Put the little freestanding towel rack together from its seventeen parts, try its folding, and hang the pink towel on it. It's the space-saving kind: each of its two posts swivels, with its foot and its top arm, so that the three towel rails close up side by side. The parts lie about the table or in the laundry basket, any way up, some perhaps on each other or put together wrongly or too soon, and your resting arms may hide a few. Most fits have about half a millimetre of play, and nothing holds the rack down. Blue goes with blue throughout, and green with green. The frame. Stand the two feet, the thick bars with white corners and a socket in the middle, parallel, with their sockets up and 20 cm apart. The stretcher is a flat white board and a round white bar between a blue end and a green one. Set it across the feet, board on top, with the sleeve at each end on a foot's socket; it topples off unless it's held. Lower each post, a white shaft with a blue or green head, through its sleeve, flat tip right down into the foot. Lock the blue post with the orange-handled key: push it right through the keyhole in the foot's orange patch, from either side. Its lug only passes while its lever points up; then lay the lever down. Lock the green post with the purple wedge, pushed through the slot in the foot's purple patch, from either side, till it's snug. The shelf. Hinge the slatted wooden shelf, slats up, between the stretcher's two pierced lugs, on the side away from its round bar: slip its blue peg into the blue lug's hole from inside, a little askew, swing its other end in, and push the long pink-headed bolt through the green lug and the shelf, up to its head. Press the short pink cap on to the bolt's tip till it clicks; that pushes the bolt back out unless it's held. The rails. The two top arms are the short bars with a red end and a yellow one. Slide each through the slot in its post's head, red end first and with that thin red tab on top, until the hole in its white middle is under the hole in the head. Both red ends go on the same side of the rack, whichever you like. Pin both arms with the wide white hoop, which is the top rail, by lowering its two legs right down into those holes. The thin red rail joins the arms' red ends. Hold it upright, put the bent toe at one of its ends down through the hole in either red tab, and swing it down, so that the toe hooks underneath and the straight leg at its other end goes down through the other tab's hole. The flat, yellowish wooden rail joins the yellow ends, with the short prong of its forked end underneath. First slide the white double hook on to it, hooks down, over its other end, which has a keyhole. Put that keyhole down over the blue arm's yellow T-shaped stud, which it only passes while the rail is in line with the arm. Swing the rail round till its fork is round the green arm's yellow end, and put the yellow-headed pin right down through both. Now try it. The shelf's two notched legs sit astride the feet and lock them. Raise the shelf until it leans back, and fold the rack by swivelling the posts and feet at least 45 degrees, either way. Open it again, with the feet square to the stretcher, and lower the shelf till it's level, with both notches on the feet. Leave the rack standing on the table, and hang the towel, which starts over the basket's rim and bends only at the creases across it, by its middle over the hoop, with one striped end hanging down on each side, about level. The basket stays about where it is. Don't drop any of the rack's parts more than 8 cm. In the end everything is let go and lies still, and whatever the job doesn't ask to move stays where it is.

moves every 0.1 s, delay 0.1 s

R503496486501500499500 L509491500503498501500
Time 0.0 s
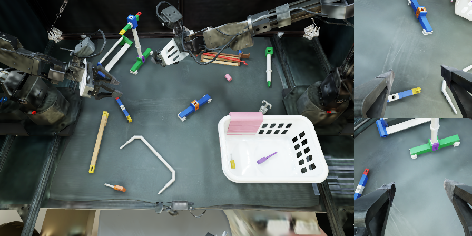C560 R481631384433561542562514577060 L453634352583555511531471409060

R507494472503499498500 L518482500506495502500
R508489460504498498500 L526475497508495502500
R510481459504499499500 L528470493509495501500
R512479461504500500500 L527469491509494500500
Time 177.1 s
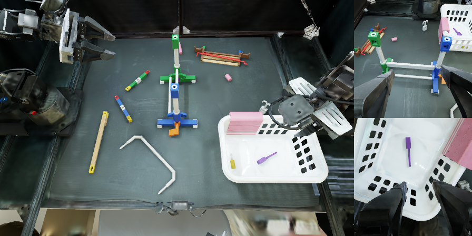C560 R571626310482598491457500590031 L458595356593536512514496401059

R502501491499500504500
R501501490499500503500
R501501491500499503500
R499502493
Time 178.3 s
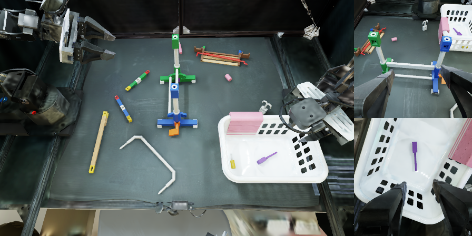C560 R573626306476597489458499591031 L458595356593536512514496401059

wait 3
R496513498
R493528496
R495527499
R494530500501499499500
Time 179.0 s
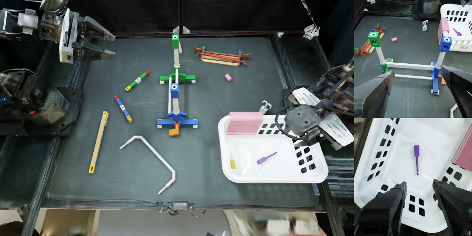C560 R571631304476596489457500590031 L458595356593536512514496401059

R493535501
R494528502
R494527502
R495528502
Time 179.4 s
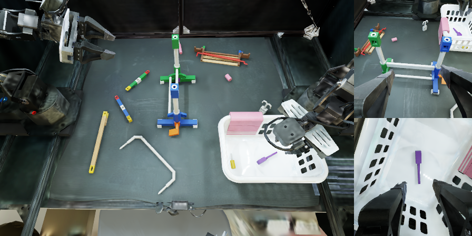C560 R569640303476597489456500590031 L458595356593536512514496401059

R494528502501499500500
R497519503
R497516503
R498516504
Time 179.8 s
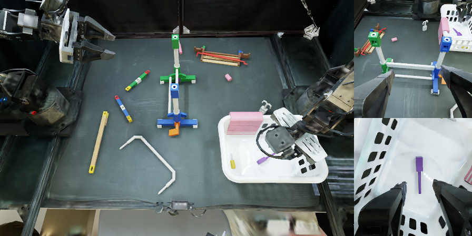C560 R567648302476597489455499589031 L458595356593536512514496401059

R498516504
R498513504
R499511504
R498510504
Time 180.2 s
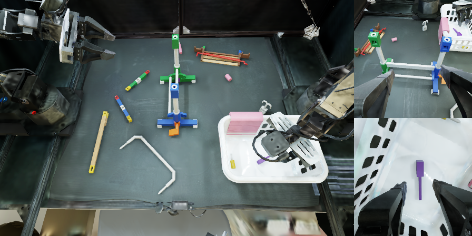C560 R566652302476597489455499589031 L458595356593536512514496401059

R499511504501500499500
R499510505
R500508505
R500505505
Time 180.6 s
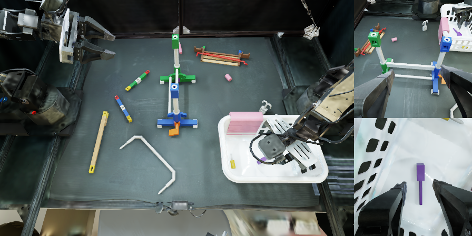C560 R565655302477597489455499589031 L458595356593536512514496401059

R501503505
R502503505
R502502505
R501502505
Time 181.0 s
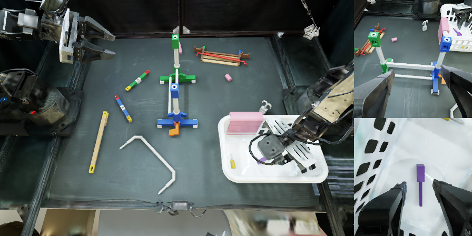C560 R565656302477597489455499589031 L458595356593536512514496401059

R500501503
hold
hold
hold
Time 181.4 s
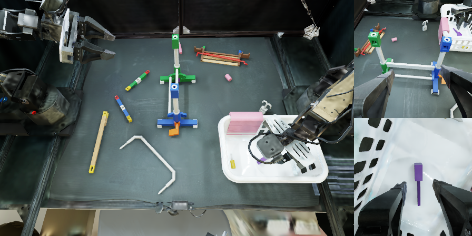C560 R565656303477597490455499589031 L458595356593536512514496401059

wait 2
R498507499
R497513499
R498512500
R499513500
R498513500
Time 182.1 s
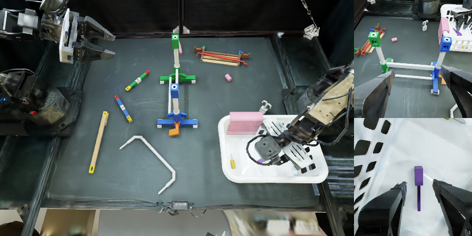C560 R564659302477597489454499589031 L458595356593536512514496401059

R499510500
R499508499
R499509500
R499508500
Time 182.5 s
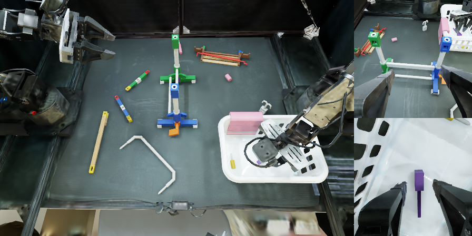C560 R564662302477597489454499589031 L458595356593536512514496401059

R499508500
R499509500
R499508500
R499505500
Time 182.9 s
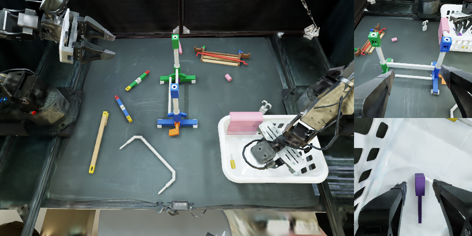C560 R563665302477597489454499589031 L458595356593536512514496401059

R500503500
R501502501
hold
R501502501
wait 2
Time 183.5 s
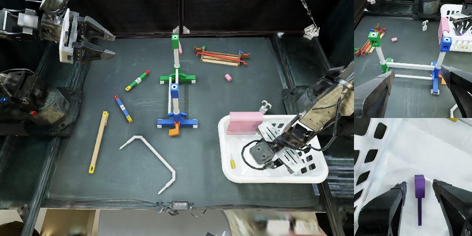C560 R563666302477597489454499589031 L458595356593536512514496401059

hold
hold
hold
R500500500500500500469
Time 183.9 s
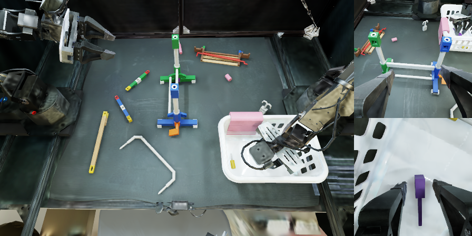C560 R563666302477597490455499589031 L458595356593536512514496401059

R500500500500500500469
R500500500500500500483
R500500500500500500490
R500500500500499500490
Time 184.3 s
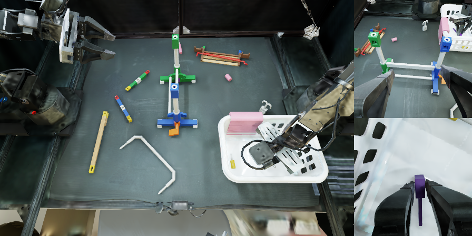C560 R563666302477597490455499589011 L458595356593536512514496401059

R500499499500500501490
hold
hold
hold
hold
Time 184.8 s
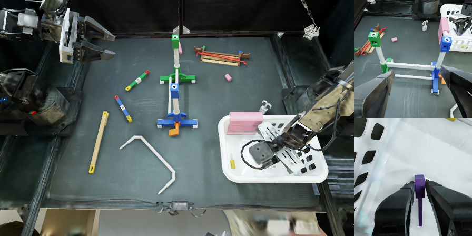C560 R563666302477597490455498589011 L458595356593536512514496401059

R502492501 L505513500497497507500
R505485502 L509527499494494514500
R506475501 L510535498493492517500
R507470501 L510536498493491517500
R505462499 L508533500495490516500
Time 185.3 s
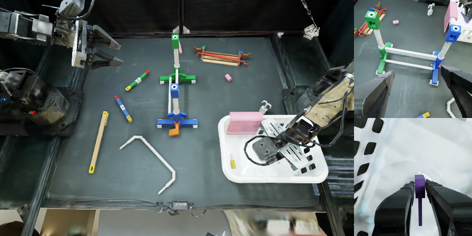C560 R565661304477597491456498590011 L461604357585551516524491403059

R502457497 L507532500497489516500
R500465496 L504521500499492511500
R498464495 L504519500500492509500
R497459495 L504520502500490509500
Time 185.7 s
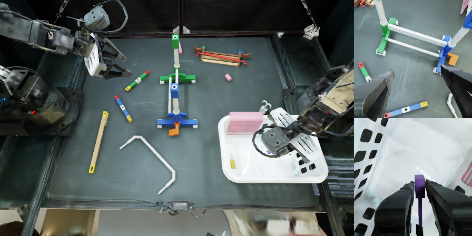C560 R567650305477597491456498590011 L463615357572565523537492408059

R497462494 L503518501500491509500
R491462499499502501490 L503519502502489509500
R485461503499505501490 L503520503503486508500
R485468504499506501490 L503515502503490506500
